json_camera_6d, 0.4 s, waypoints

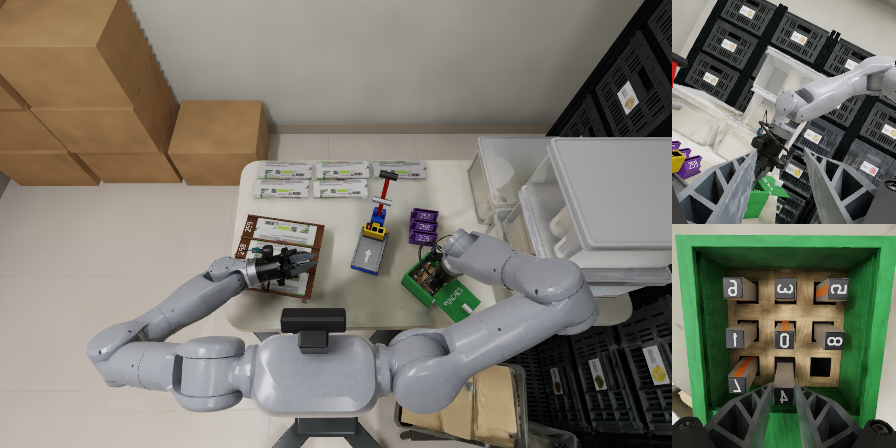R 331 186 1184, -2 47 88, 73 -60 33, 14. L -60 101 1013, 97 -21 -9, 4 52 -85, 33. Camera 1212, 1 -48 -88
{"right": {"position": [0.331, 0.186, 1.184], "rotation": [-0.682, -0.652, 0.332, 0.731, -0.596, 0.333], "gripper": 0.014}, "left": {"position": [-0.060, 0.101, 1.013], "rotation": [-0.227, -0.825, -0.517, 0.040, 0.523, -0.852], "gripper": 0.033}}

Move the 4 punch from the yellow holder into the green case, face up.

{"right": {"position": [0.331, 0.192, 1.194], "rotation": [-0.681, -0.653, 0.331, 0.732, -0.594, 0.333], "gripper": 0.000}, "left": {"position": [-0.060, 0.101, 1.013], "rotation": [-0.227, -0.824, -0.518, 0.039, 0.524, -0.851], "gripper": 0.034}}
